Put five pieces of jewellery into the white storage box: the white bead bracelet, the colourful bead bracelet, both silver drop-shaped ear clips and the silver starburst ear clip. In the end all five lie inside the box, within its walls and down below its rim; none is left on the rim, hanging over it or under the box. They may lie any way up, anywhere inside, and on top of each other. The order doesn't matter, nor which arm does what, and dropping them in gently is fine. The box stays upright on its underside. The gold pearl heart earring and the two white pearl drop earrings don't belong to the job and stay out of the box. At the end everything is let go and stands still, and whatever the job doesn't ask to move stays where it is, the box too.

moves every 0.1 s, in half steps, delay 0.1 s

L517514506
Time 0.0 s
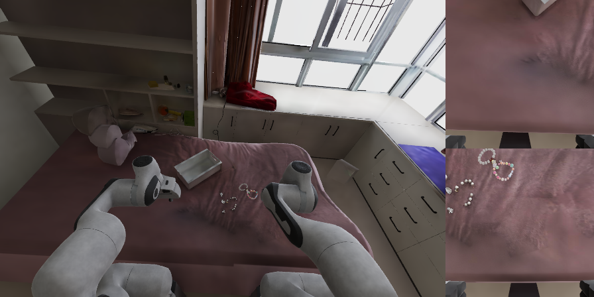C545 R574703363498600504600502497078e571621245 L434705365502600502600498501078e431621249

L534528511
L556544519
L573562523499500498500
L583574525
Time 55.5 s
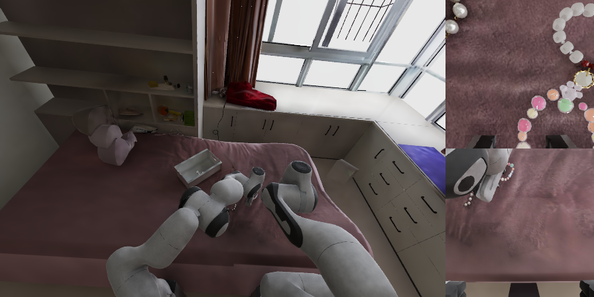C545 R574703363498600504600502497078e571621245 L557783417499600500542500591036e488675339

L502512503
L502510503
L502508503
L502506503
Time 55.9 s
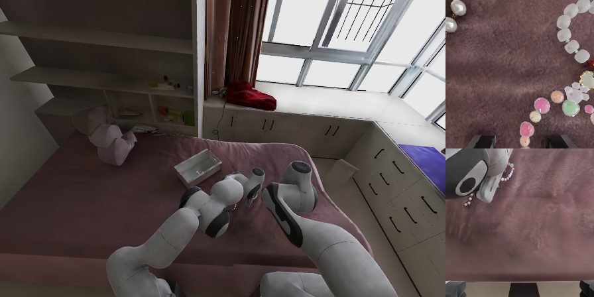C545 R574703363498600504600502497078e571621245 L557784417499600500542501591036e488676339

L502504503500500500495
L502504503500500500495
L502504503500500500495
L502504503500500500495
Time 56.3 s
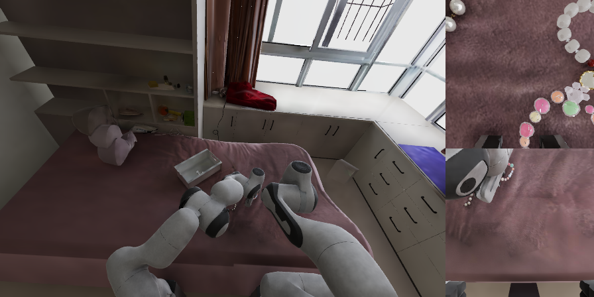C545 R574703363498600504600502497078e571621245 L557785417499600500542501591027e488676339

L501502502500500500495
L501500502500500500495
L500500500500500500495
L500498500500500500495
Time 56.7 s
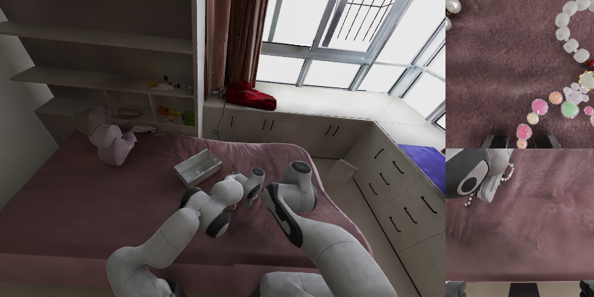C545 R574703363498600504600502497078e571621245 L557785418499600500542501591018e488677339

L499498498500500500495
L499500498500500500495
L499500498500500500495
L499482498500500500495
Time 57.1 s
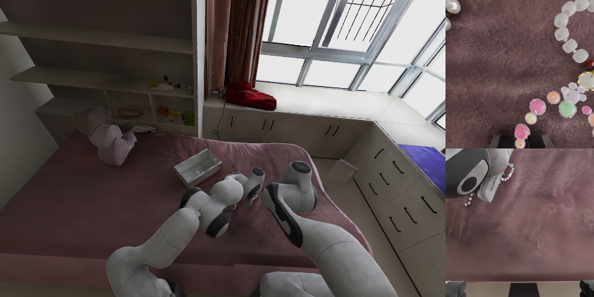C545 R574703363498600504600502497078e571621245 L557785418499600500542501591009e488677339

L497464499500500500508
L483440507
L468420513500504500500
L446414523498506501500
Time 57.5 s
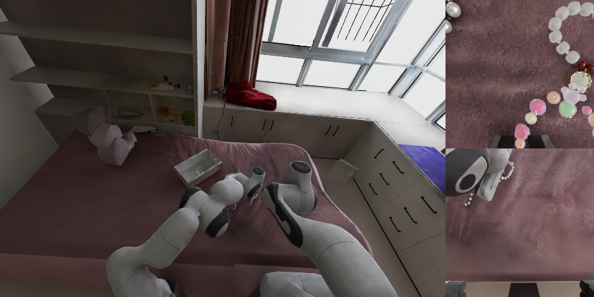C545 R574703363498600504600502497078e571621245 L557781420500600500542500591009e487675340

L428418527498510501500
L413430526498510501500
L406442525499510503500
L406452521497510504500
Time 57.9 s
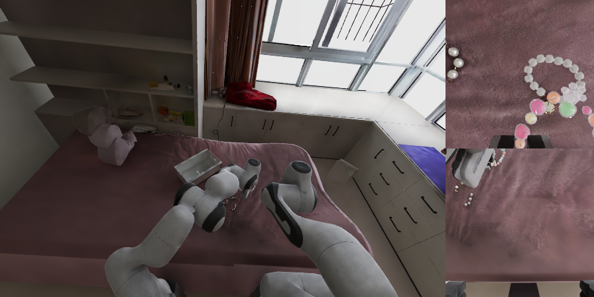C545 R574703363498600504600502497078e571621245 L548771427501600500546499589009e482669341

L407456518497512504500
L408458520499512503500
L406460521499512503500
L406460521499512503500
